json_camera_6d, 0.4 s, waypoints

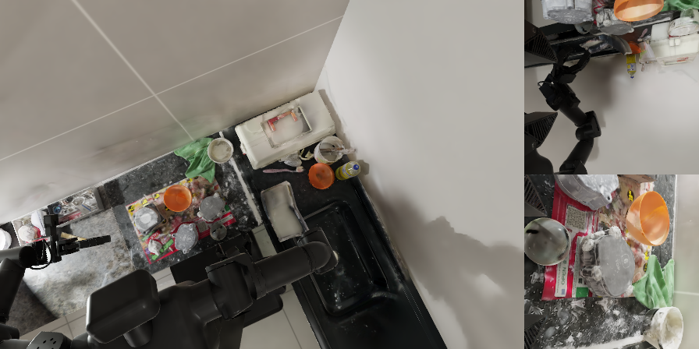R -142 259 1376, -41 -52 75, 84 -54 9, 97. L -583 243 1212, 99 -16 5, 4 -6 -100, 54. Camera 1490, 0 -14 -99
{"right": {"position": [-0.142, 0.259, 1.376], "rotation": [-0.352, -0.665, -0.659, 0.839, -0.536, 0.092], "gripper": 0.097}, "left": {"position": [-0.583, 0.243, 1.212], "rotation": [-0.167, -0.985, 0.051, 0.042, -0.059, -0.997], "gripper": 0.054}}

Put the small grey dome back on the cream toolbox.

{"right": {"position": [-0.162, 0.277, 1.380], "rotation": [-0.367, -0.633, -0.682, 0.825, -0.560, 0.076], "gripper": 0.098}, "left": {"position": [-0.583, 0.243, 1.212], "rotation": [-0.167, -0.985, 0.052, 0.042, -0.059, -0.997], "gripper": 0.055}}
